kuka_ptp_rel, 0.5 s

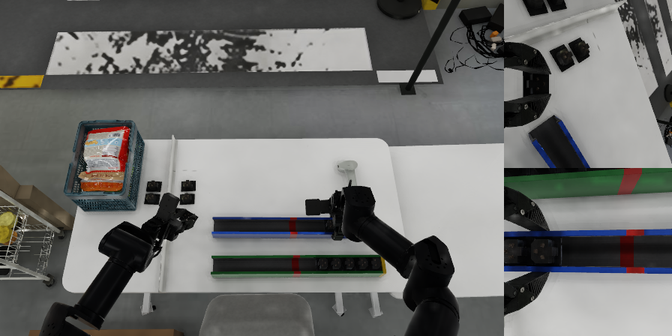R joints -55 -36 80 -67 8 33 60, 485 -279 39, 0 0 -100, 100 -5 0, 62. L joints -27 43 -40 -87 39 41 -7, 536 230 78, 53 -31 -79, -53 -85 -2, 32. Camera 70 6 1362, 45 0 -90, -4 -100 -1

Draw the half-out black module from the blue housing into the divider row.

R: PTP_REL {A1 0.00, A2 0.00, A3 0.00, A4 0.00, A5 -0.05, A6 -0.02, A7 0.00}
R: GRIP(21.5)
L: PTP_REL {A1 4.95, A2 -7.29, A3 9.20, A4 -0.15, A5 7.29, A6 4.19, A7 18.04}
L: GRIP(0.0)
